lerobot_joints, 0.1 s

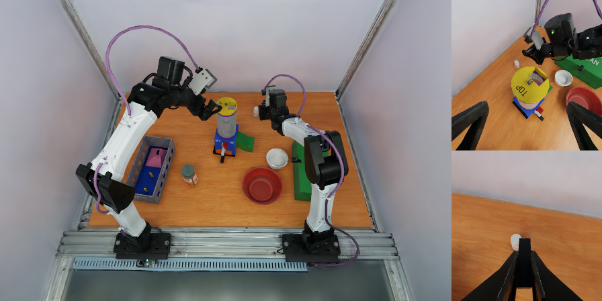R joints 15 116 80 3 5 0, 555 -169 137, 82 14 -56, 19 -98 3, 12. L joints -25 99 113 -55 22 19, 389 52 361, 47 -64 -61, -81 -58 0, 91. Camera -160 -12 966, 51 2 -86, 1 -100 -1
{"right_j1.pos": 15.2, "right_j2.pos": 116.2, "right_j3.pos": 80.0, "right_j4.pos": 2.6, "right_j5.pos": 4.8, "right_j6.pos": 0.4, "right_grip.pos": 13, "left_j1.pos": -25.4, "left_j2.pos": 98.6, "left_j3.pos": 112.6, "left_j4.pos": -54.5, "left_j5.pos": 22.4, "left_j6.pos": 18.8, "left_grip.pos": 99}

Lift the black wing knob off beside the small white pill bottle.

{"right_j1.pos": 15.2, "right_j2.pos": 128.1, "right_j3.pos": 80.4, "right_j4.pos": 20.4, "right_j5.pos": 20.3, "right_j6.pos": 10.9, "right_grip.pos": 8, "left_j1.pos": -25.0, "left_j2.pos": 99.5, "left_j3.pos": 112.9, "left_j4.pos": -55.2, "left_j5.pos": 23.7, "left_j6.pos": 19.7, "left_grip.pos": 100}
